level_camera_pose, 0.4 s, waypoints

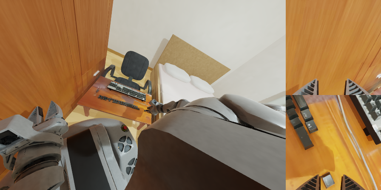R 321 634 452, -15 88 44, 52 -31 79, 28. L -251 402 184, -55 36 75, 70 -30 65, 35. Base. Head -43 54. Camera 687, 29 67 68, 92 -40 0
R580658363485588544552469579028 L437600296445536575570470565035 B500500500 E500500

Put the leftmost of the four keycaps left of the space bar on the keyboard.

R581659364492596528530475592028 L437601296445536575569470565036
